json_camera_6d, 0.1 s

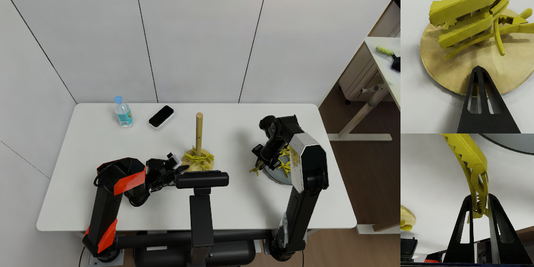R 231 132 975, -23 64 73, 67 65 -36, 13. L -57 142 1023, 74 -25 62, 58 70 -42, 0. Camera 953, 2 -54 -84
{"right": {"position": [0.231, 0.132, 0.975], "rotation": [0.703, -0.410, 0.580, 0.673, 0.648, -0.358], "gripper": 0.013}, "left": {"position": [-0.057, 0.142, 1.023], "rotation": [0.330, -0.670, -0.665, 0.583, 0.699, -0.415], "gripper": 0.000}}

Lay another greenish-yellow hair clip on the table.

{"right": {"position": [0.172, 0.152, 0.972], "rotation": [0.420, -0.588, 0.691, 0.874, 0.468, -0.133], "gripper": 0.000}, "left": {"position": [-0.063, 0.158, 1.037], "rotation": [0.375, -0.696, -0.612, 0.583, 0.691, -0.428], "gripper": 0.000}}
